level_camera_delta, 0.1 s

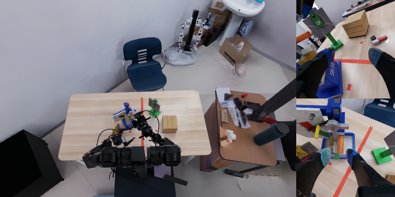R -94 1140 498, -42 57 71, 86 -1 51, 27. L -118 1225 405, 90 9 42, 34 47 -82, 61. Camera 1368, 0 87 50, 100 0 0

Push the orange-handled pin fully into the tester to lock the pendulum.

R502496494499501500501 L500500500500500500499
